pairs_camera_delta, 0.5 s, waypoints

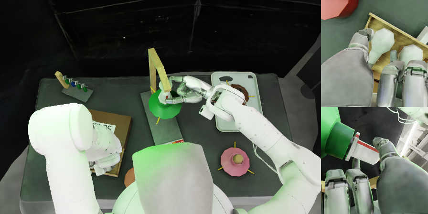R 21 -42 937, -93 36 7, 26 78 -56, 45, tips -53 -67 200, -49 -123 200, -26 -78 97, -6 -80 91, 13 -86 81. L -227 240 1095, 10 78 62, -84 -27 47, 51, tips -51 67 197, -50 129 198, -25 79 97, -4 81 92, 15 86 82. Camera 1169, 0 -40 -92

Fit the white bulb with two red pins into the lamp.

R: position x=+0 y=+0 z=+0 rotation rx=+0.0 ry=-0.2 rz=+0.5 grip=+3 thumb thumb_x=+0 thumb_y=-1 thumb_z=+0 index index_x=+0 index_y=+1 index_z=+0 middle middle_x=+0 middle_y=+0 middle_z=+0 little little_x=+0 little_y=+0 little_z=+0 | L: position x=+3 y=+13 z=+27 rotation rx=+0.0 ry=+0.6 rz=+0.3 grip=+3 thumb thumb_x=+0 thumb_y=+1 thumb_z=+0 index index_x=+0 index_y=-1 index_z=+0 middle middle_x=+0 middle_y=+0 middle_z=+0 little little_x=+0 little_y=+0 little_z=+0
